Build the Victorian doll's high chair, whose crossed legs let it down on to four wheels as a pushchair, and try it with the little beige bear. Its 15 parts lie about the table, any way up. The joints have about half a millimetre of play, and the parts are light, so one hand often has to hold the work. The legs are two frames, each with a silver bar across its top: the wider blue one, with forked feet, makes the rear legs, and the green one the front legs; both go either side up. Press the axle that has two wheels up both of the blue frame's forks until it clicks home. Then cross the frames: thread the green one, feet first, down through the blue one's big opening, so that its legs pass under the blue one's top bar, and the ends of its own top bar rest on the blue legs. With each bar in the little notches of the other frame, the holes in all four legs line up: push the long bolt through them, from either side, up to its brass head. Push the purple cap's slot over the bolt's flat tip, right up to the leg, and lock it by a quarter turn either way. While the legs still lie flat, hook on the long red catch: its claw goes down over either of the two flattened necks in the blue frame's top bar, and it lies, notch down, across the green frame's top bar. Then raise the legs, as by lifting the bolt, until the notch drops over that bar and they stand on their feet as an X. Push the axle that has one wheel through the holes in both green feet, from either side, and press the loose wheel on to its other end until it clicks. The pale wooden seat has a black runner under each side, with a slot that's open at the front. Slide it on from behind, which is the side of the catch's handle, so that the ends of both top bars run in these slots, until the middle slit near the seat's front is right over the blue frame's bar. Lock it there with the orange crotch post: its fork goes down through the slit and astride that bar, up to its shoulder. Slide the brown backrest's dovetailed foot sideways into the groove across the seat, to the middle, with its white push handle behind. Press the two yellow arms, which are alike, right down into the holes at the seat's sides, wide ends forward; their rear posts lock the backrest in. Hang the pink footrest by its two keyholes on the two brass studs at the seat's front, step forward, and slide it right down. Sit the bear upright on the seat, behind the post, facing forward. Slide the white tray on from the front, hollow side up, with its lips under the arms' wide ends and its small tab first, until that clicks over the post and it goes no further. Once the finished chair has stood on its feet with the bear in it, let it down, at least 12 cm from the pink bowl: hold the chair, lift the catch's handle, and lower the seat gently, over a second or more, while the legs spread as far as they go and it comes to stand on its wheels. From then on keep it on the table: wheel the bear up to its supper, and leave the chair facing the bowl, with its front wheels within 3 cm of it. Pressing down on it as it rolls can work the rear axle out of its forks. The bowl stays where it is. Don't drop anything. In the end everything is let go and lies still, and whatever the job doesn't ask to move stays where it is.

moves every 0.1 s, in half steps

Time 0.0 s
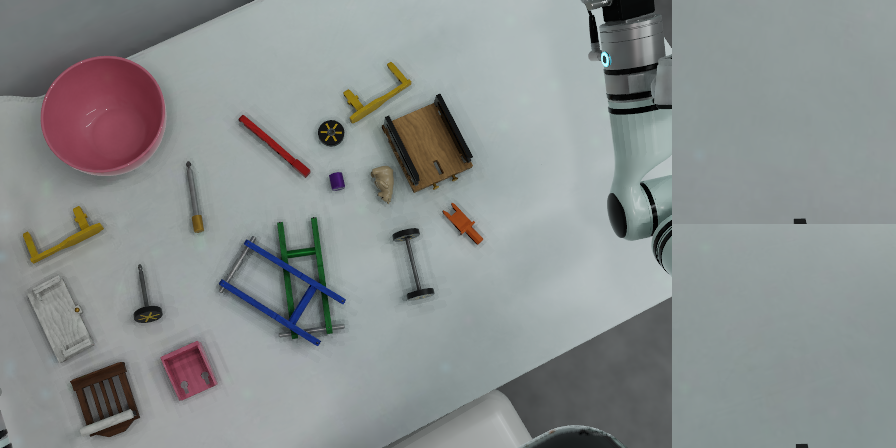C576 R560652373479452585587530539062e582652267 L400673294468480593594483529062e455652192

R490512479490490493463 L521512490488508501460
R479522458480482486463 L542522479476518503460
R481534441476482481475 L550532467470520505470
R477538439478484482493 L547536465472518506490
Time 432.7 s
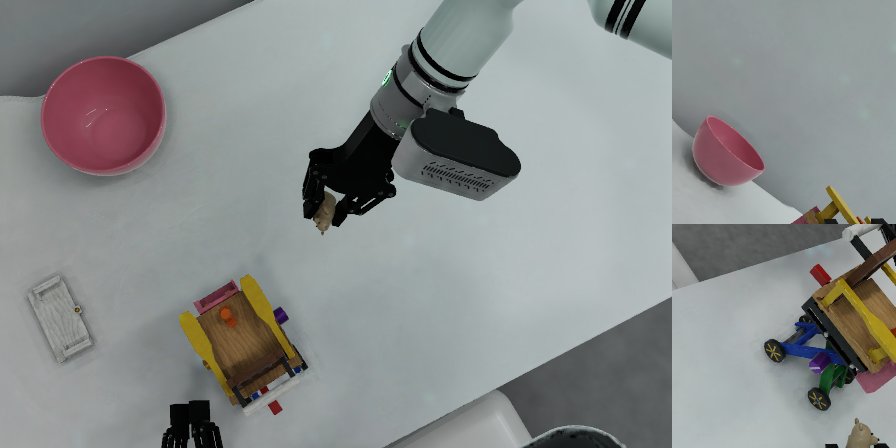C576 R495692299454580462411456513024e577616303 L464691253491507599571430511023e489640150

R464460461477508511490 L497490496494506526500
R458460454473508513490 L496488498494506530500
R468470461477506511490 L496490498494506524500
R485486481488502505490 L495490497494506526500
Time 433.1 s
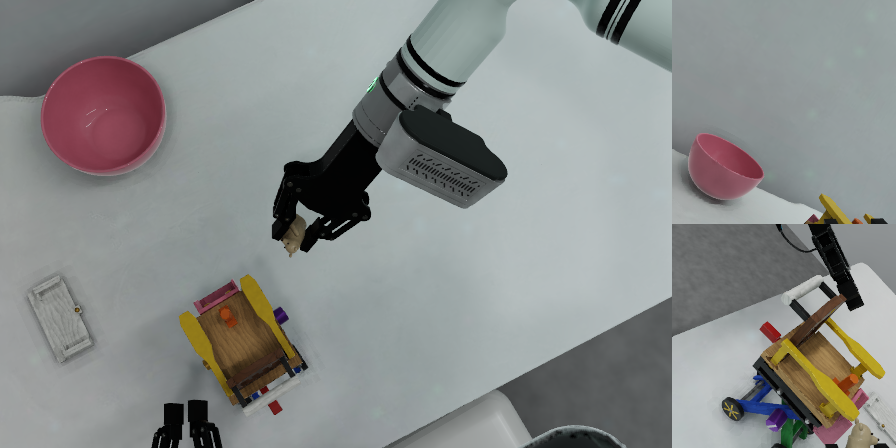C576 R488684291446569451416452526024e576619302 L464688253494509599584447510023e488637146

R496498495 L495488497492508534500
L496484498493508537500e488482480
L495484497494508538500e488484480
L496486498494510538500
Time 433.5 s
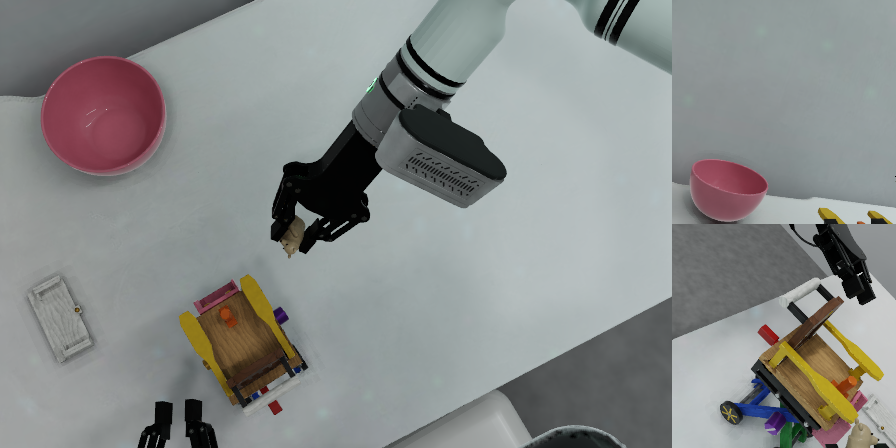C576 R488684291446568451416452526024e576619302 L463685253497512599596472507023e487634143

L496486500494510538500
L496486500494510538500
L497486501494510538500
L498486499494510538500
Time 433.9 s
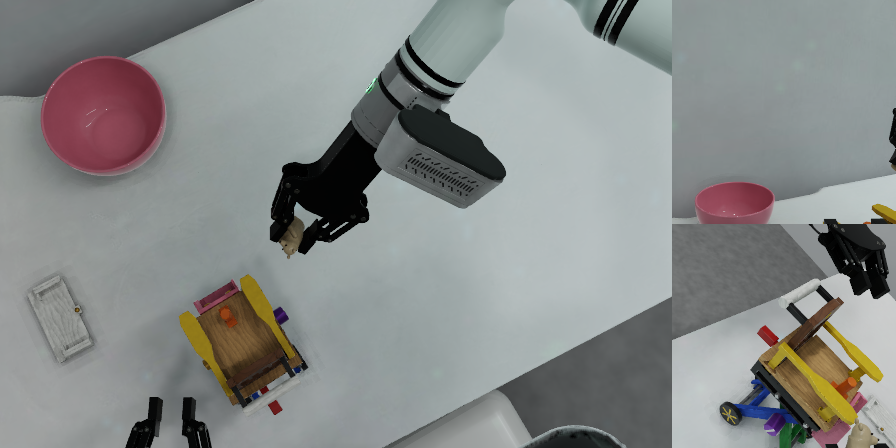C576 R488684291446568451416452526024e576619302 L462681254500515599600499500023e486633141

L498486499494510538500
L496488500494510538500
L496488500496510538500
L497488501496510538500
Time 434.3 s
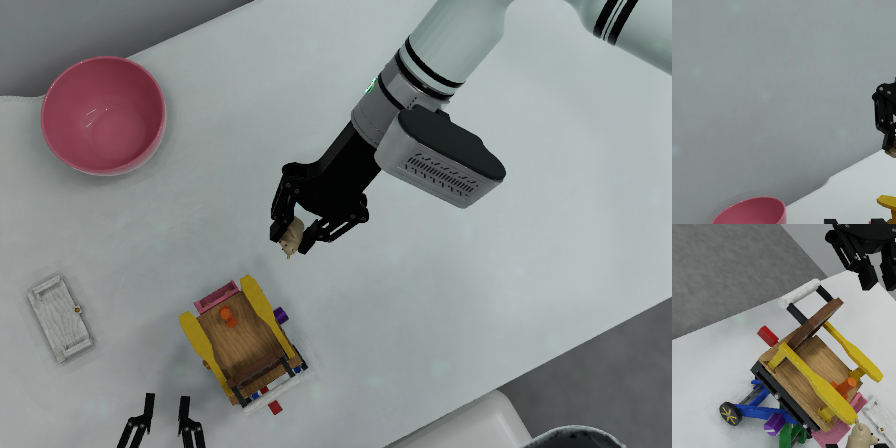C576 R488684291446568451416452526024e575619302 L462679254502517598597523494023e486631140

L499488502496512538500
L499488502496512538500
L497488501497512537500
L499488502497512537500
